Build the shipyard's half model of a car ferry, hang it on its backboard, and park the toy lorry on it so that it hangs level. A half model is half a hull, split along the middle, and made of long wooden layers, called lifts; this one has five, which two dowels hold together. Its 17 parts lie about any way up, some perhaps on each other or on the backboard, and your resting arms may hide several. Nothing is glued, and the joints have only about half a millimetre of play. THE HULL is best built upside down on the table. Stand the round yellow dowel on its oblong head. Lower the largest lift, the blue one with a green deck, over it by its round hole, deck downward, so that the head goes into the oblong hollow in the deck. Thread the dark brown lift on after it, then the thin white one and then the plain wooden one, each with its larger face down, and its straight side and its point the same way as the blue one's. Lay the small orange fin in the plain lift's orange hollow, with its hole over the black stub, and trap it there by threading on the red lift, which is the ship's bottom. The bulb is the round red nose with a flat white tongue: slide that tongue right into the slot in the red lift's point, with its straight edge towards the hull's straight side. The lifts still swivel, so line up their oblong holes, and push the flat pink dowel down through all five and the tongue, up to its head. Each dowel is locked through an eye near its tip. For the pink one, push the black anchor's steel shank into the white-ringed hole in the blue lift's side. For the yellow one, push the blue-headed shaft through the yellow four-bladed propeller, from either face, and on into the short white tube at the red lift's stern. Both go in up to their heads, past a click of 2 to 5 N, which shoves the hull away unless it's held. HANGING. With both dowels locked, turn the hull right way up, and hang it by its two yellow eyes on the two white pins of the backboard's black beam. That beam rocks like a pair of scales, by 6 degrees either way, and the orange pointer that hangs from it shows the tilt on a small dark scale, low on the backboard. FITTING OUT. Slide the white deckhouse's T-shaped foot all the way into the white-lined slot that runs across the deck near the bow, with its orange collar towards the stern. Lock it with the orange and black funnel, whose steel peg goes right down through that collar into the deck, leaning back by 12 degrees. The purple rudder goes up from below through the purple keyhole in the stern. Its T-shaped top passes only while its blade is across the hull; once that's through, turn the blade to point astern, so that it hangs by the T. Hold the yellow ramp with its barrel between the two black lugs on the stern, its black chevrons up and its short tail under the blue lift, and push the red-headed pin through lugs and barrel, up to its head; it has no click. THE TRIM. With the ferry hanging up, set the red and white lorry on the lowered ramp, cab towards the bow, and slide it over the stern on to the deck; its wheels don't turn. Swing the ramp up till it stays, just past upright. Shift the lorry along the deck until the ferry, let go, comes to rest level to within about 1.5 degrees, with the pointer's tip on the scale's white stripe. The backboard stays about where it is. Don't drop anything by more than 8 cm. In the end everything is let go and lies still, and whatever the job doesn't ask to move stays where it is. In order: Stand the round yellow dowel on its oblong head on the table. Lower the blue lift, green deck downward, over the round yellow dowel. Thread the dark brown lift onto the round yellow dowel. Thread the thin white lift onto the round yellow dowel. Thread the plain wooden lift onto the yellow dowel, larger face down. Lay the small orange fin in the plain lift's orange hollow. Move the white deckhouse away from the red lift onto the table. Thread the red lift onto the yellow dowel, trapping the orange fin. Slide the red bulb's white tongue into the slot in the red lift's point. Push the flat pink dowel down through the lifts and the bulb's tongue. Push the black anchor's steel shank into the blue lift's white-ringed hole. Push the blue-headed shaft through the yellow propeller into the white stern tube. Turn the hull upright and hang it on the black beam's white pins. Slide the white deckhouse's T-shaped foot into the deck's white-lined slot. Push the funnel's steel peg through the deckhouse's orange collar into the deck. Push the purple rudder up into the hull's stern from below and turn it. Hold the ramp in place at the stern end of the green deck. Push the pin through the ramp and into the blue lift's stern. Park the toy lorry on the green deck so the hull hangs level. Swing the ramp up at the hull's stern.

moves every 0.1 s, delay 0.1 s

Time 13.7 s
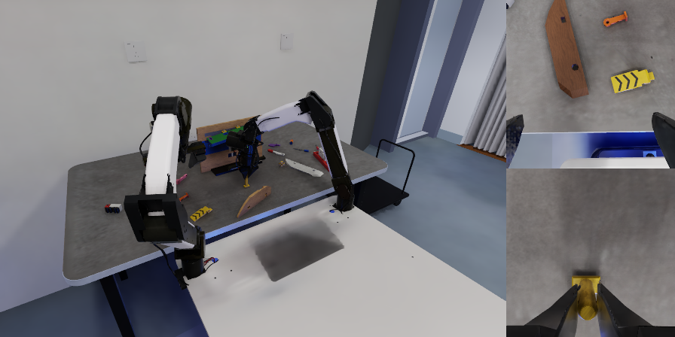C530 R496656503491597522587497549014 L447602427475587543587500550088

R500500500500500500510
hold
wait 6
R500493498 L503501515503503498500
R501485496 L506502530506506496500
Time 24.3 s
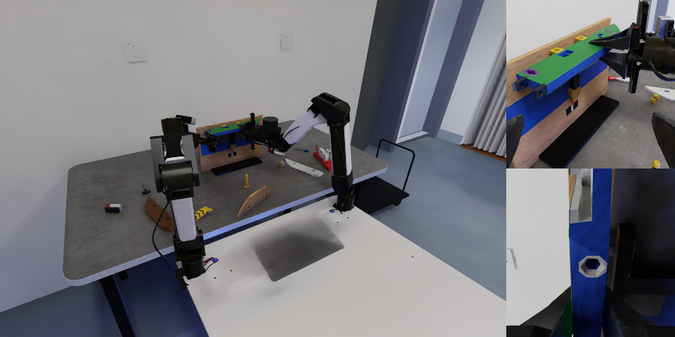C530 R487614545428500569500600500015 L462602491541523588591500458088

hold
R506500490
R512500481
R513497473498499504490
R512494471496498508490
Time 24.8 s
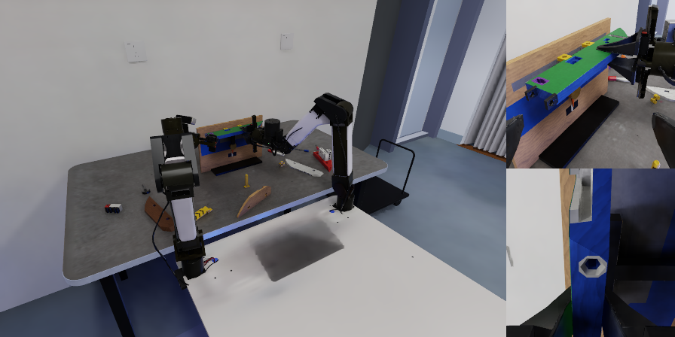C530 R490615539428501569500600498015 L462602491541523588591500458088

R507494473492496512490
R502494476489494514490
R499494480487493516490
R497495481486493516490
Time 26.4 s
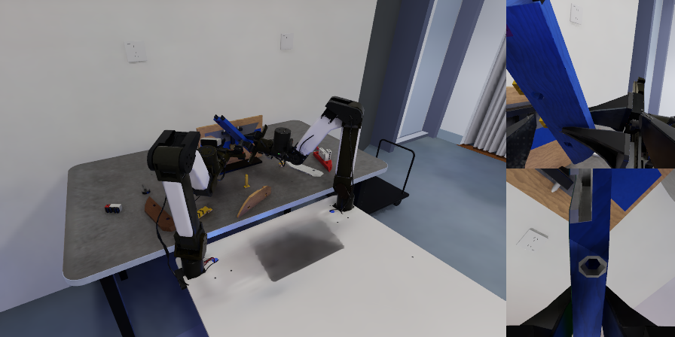C530 R489614512412493547459561432015 L486604489536478591592489461071

R499494481483491513490 L499503500
R500495487489493509490 L499504500
R501495489490494507490 L499504500
R501495488490494507490 L500503500
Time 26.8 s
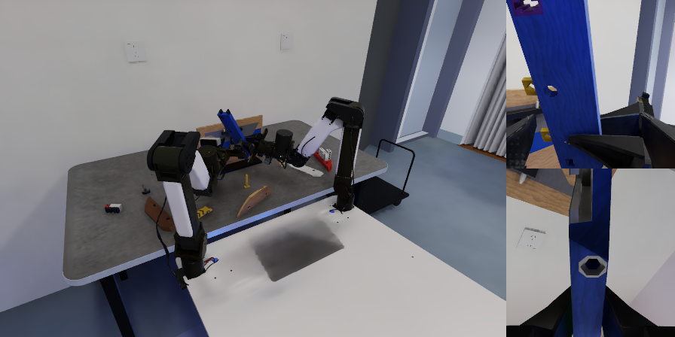C530 R489613507409491541459544420015 L486604489535478591592488462071

R500496487489493507490 L500502500
R500496491493495505490
R501495492494496505490
R501495491493496505490
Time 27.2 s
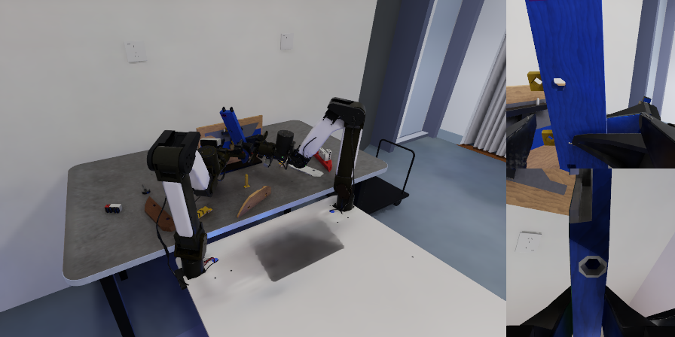C530 R489613504408490538461533414015 L486604489535479591592488462071

R501495490492495506490
R501495489492494506490
R501496492494495505490
R500496495497497503490
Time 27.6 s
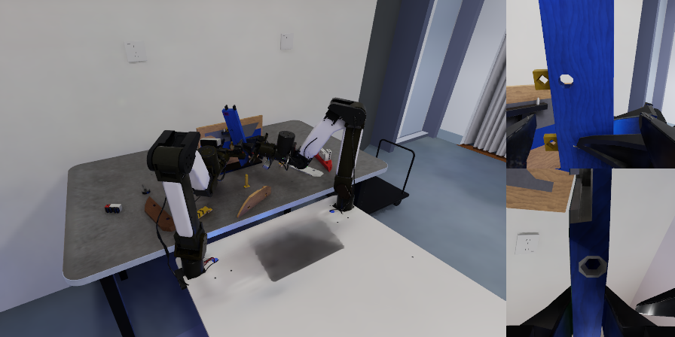C530 R489613501407489534464523410015 L486604489535479591592488462071

R500496497499499502490
R500497497
R501497498
R501497500
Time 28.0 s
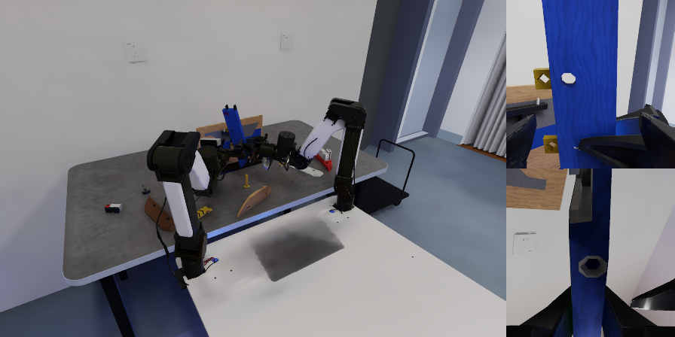C530 R489613500406489534465523409015 L486604489535479591592488462071

R501497500
R501498500
hold
hold
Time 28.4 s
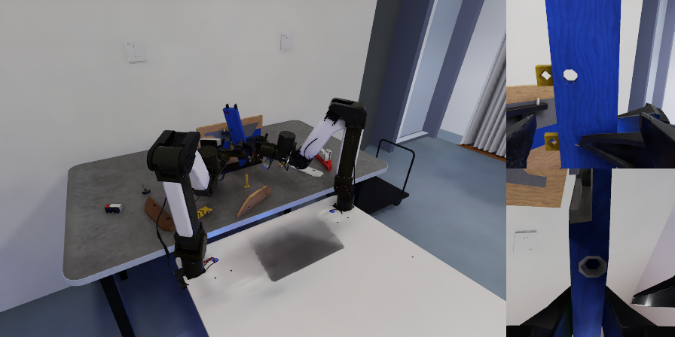C530 R489612500407488534464522409015 L486604489535479591592488462071

hold
L503499509501501499500
L505498516
L504496513
L504494510
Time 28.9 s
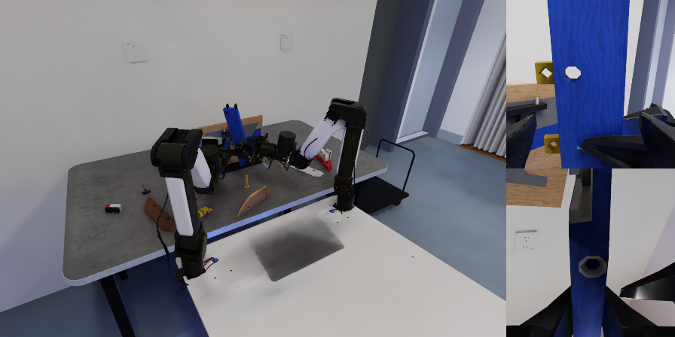C530 R489612501407488534464522409015 L487604493535479591592487462071

L505495510
L504497509501501499500
L503498507
L503497507
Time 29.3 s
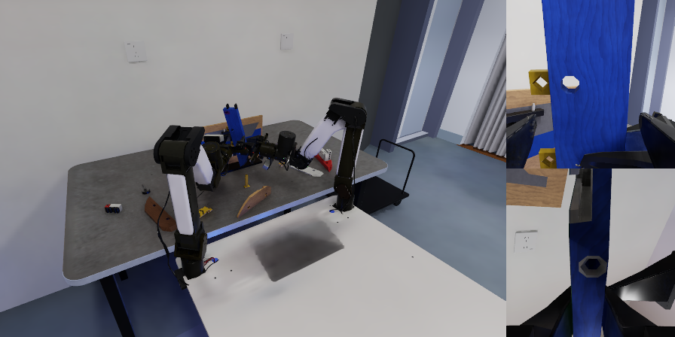C530 R489612501407488534464522409015 L488604496535478591591486461071

L503496506
L503497506
L503497507
L502498506
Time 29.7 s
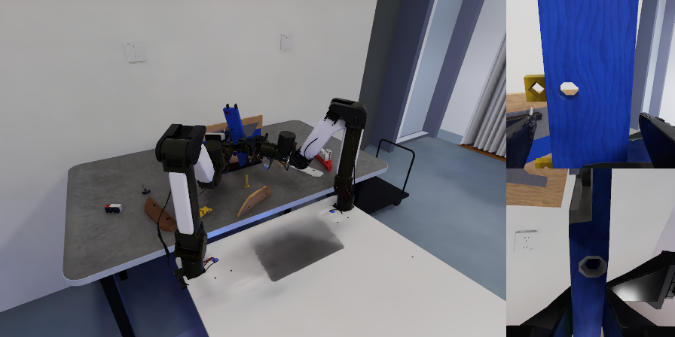C530 R489612501407488534464522409015 L489602499536477591591486461071

L501499504
L501500502
L501500501500500500460
L501499501500500500460
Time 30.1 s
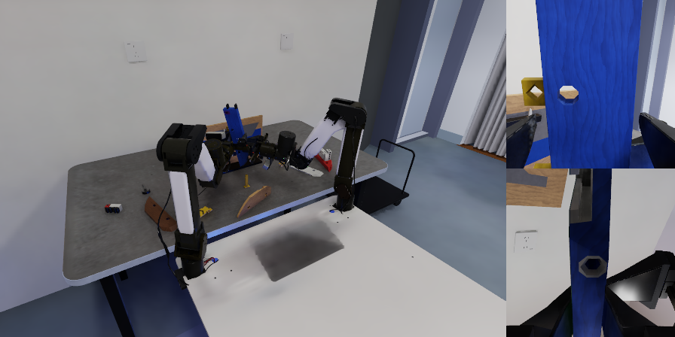C530 R489612501407488534464522409015 L490602499536477591591486461057

L500499501500500500460
L499500501500499500460
L499499500500499500460
L499499501500499500460
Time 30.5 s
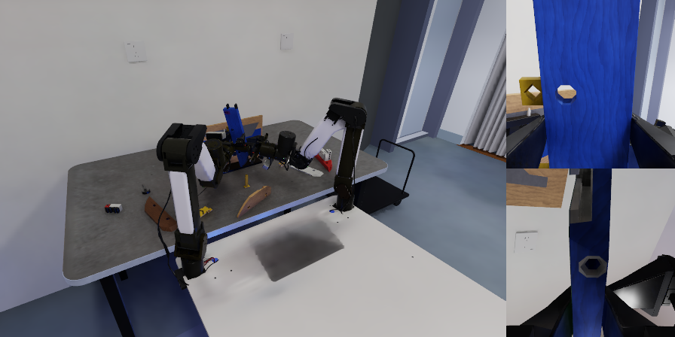C530 R489612501407488534464522409015 L490602500536478591591486461054

hold
hold
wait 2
R499500499500499500514
R499500499500499500513
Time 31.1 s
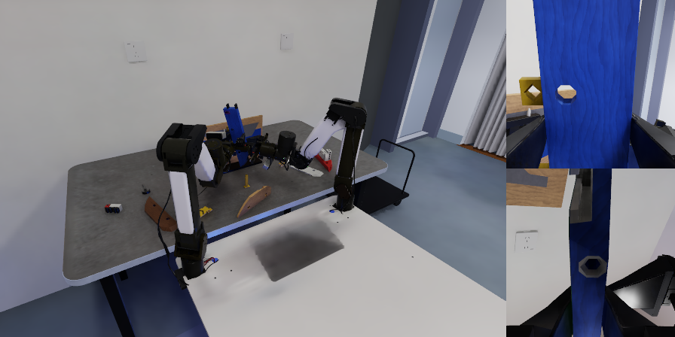C530 R489612501407487534464522409017 L490602500535478591591486461054

R499500499500499500510
R500504500 L503497497502502500490
R500505500 L503497497502503500490
R500504500 L502497498502502500490
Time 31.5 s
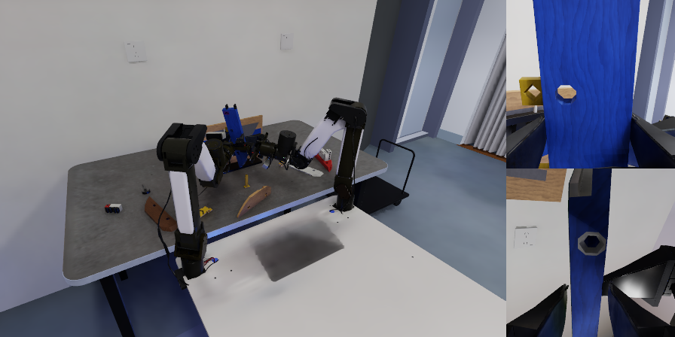C530 R489611500407486533465522409027 L489603500534478591592486463054

R500504501 L501499499
R500503501
hold
hold
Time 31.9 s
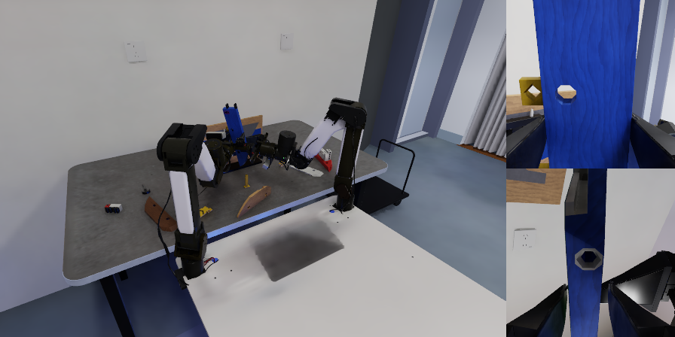C530 R489611500406487533465522409027 L489602500535477591591486462054

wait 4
R511501496
R522503492
R527502491503501498540
R527502491507501497540
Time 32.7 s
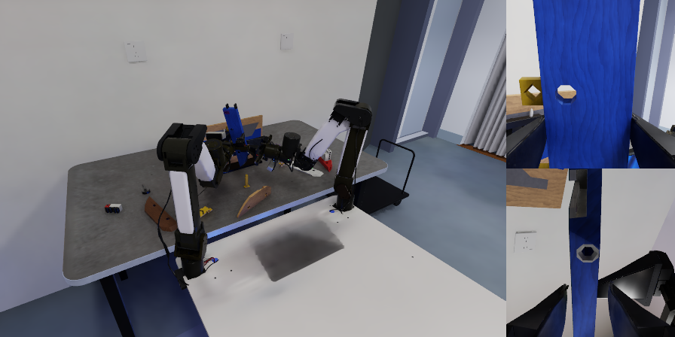C530 R496613498406488533465523409041 L489602500535477591591486462054

R519504496513501493540
R511506500517501490528
R505506501519501488515
R502506501520500487500
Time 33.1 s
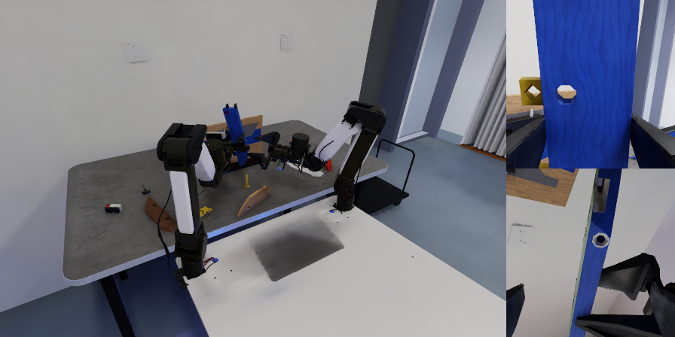C530 R502615497406493532468542415087 L489602500535477591591486462054

R501505503520499487500
R500504503520499488500
R500504502520499488500
R501504503521499488500
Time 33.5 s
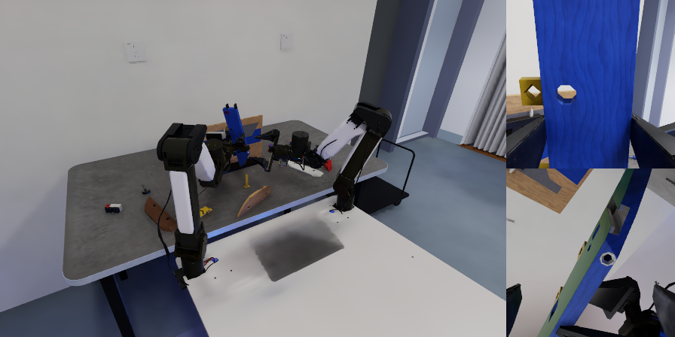C530 R502618499405500530478565428088 L489602500535477591591486462054

R501503503521498489500
R502503503521497489500
R502502502521497489500
R502503502521497488500
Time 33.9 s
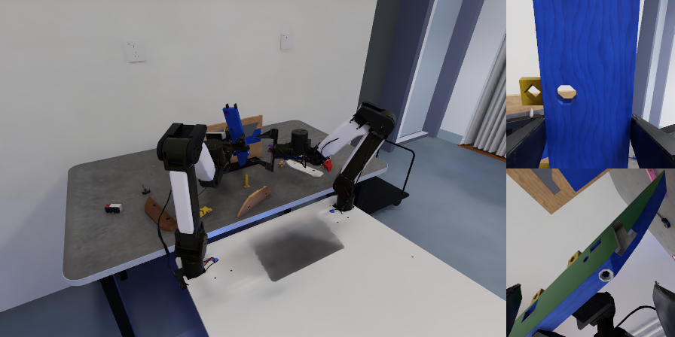C530 R503619500404507528490583446088 L489602500535477591591486462054

R503503502521497488500
R504503502521496489500
R504503502521495489500
R504502501521495489500
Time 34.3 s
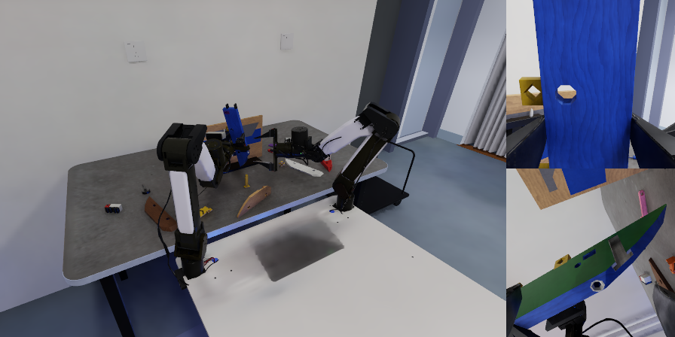C530 R505621501404515526506594468088 L489602500535477591591486462054

R504502501521495489500 L505506507495501506490
R505502501521494490500 L510511514489501512490
R506502501521493490500 L512517516485501516490
R506501500521493490500 L513519513484502517490
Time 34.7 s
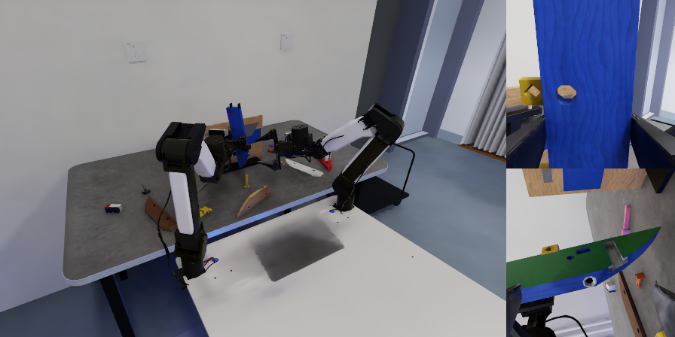C530 R507623501405522523520598492088 L492605504538490592592492462054

R506501500521493490500 L512519508484503517490
R506501500521493490500 L511518504485504517490
R507501500521492491500 L510516498485505517490
R507500499522491491500 L509514495485505517490
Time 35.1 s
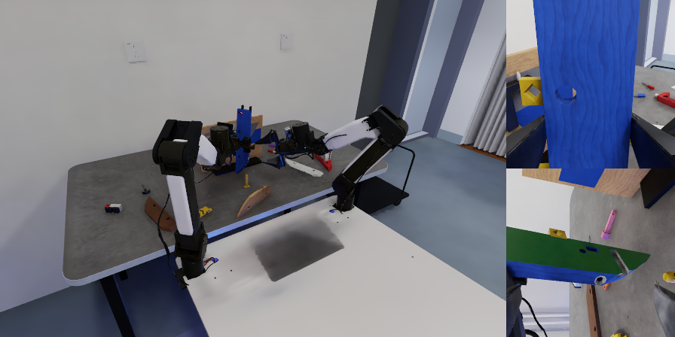C530 R510625502406528520532593517088 L496610506541516590591503458054

R507500498522491491500 L508512490486506517490
R508499498521491491500 L507512487486507517490
R509499498521490492500 L505510482486508516490
R509500498521490492500 L504508478486508516490
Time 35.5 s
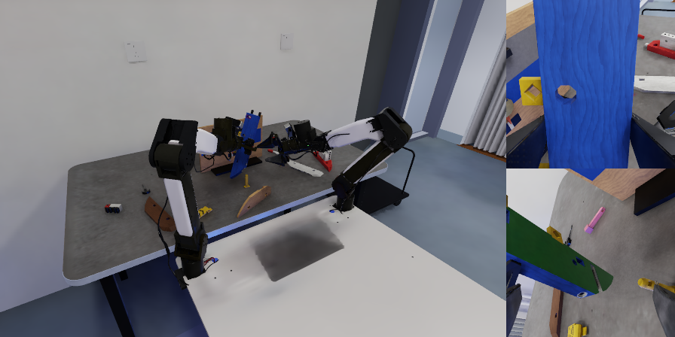C530 R513625501408534517538582543088 L498614502542539582585513450054

R509499497521489492500 L503507475486509515490
R509499497521489493500 L502508473486510515490
R509498496520488493500 L501510474485509514490
R509498496520488493500 L502511475484509514490
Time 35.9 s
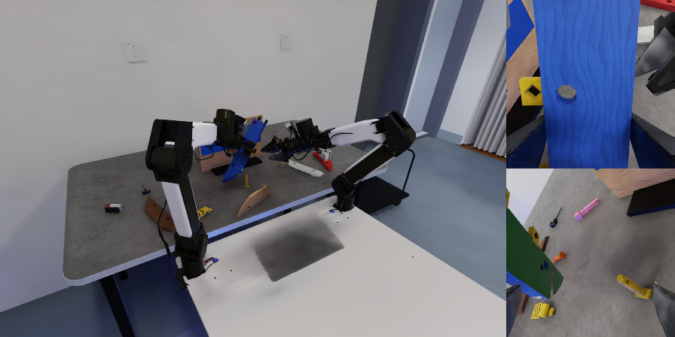C530 R516626500409540513538565565088 L499615493541560569576518438054

R510497495520488494500 L501513478484509514490
R511498494521488494500 L499516480483508514490
R511497493521487495500 L499519484483507514490
R510497493520486495500 L499521487483507514490
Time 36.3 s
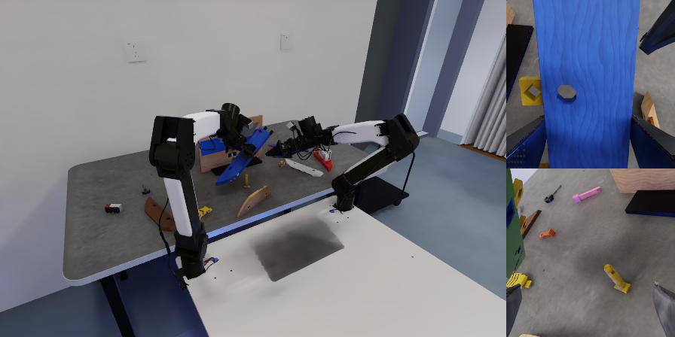C530 R521626498411545510532545584088 L499620486536578551567516427054

R510497492520486496500 L500525492483506514490
R511496492520486496500 L500529495483505514490
R511495491519486497500 L500531497483505514490
R511495490519485497500 L499531498484505514490
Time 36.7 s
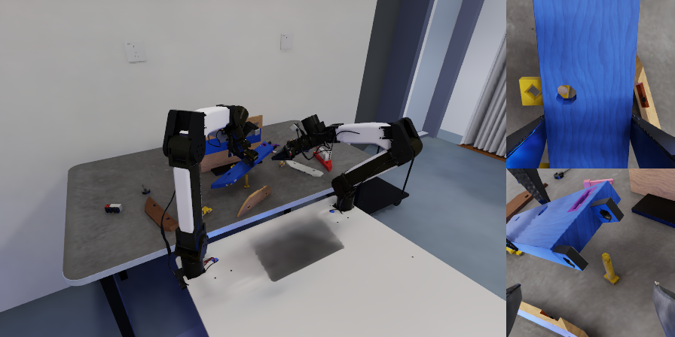C530 R525626495412548506518523596088 L500631486524592530559511420054

R507496493513490498500 L499519496489503509490
R506496494512491499500 L499517495490503509490
R506496494512491499500 L499517496490504509490
R506495493512490500500 L499521495489504509490
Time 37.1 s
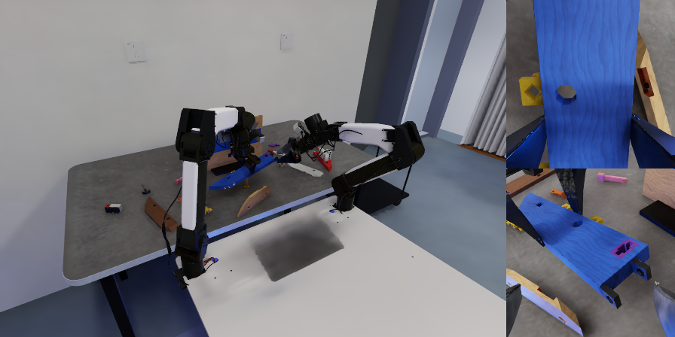C530 R528625493413550503507507600088 L500639487514597518555507417054

R504495495508493500500 L497513493492503506490
R501496497504497501500 L498508494494503505490
R500496499 L498508494494503506490
R500496499 L498510494493502506490
